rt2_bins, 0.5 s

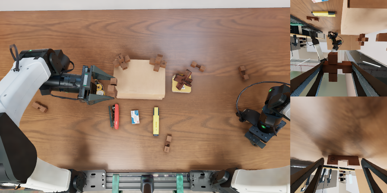R 154 -449 16, -40 -31 -86, 64 -77 -2, 88. L 302 113 197, -5 -96 -26, 100 -5 -1, 61. Camera 145 4 705, 25 1 -97, 0 -100 -1

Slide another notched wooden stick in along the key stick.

0 127 128 128 128 129 128 128 128 128 128 128 128 128 198
